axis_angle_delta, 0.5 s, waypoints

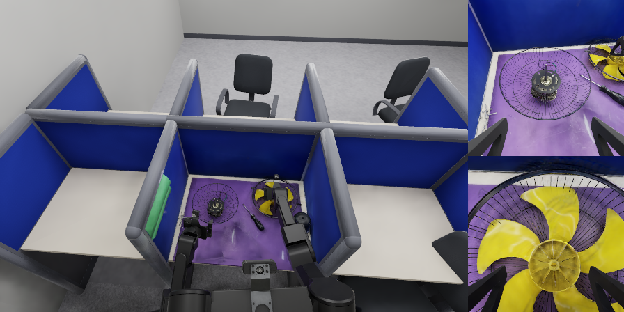R 635 -183 78, 51 -1 -86, -6 -100 -3, 85. L 420 205 228, 83 -28 -49, -29 -96 6, 86. Camera -106 77 1304, 65 -3 -76, -4 -100 0

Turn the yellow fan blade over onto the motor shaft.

right position: -0.2 -0.5 -1.5; rotation: -0.94 0.33 0.03 1.6; gripper: 8.6
left position: 0.0 0.0 0.0
